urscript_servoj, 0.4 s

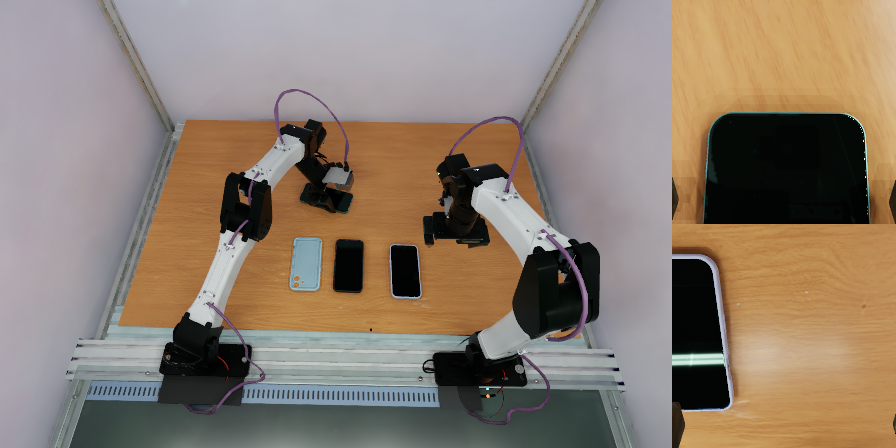R joints 13 88 70 -71 2 15, 259 -246 125, 3 -4 -100, 0 -100 4, 92. L joints -21 157 144 -73 35 84, 460 25 20, -15 -56 -82, -96 28 -1, 92. Camera -197 4 928, 53 2 -85, 3 -100 0
servoj([0.2323, 1.5312, 1.2180, -1.2360, 0.0374, 0.2571]) # right
rq_move(1) # right
servoj([-0.3745, 2.7405, 2.5161, -1.2778, 0.6119, 1.4693]) # left
rq_move(2) # left

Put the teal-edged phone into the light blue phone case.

rq_move(0) # right
servoj([-0.3746, 2.7376, 2.5025, -1.2724, 0.6074, 1.4659]) # left
rq_move(0) # left
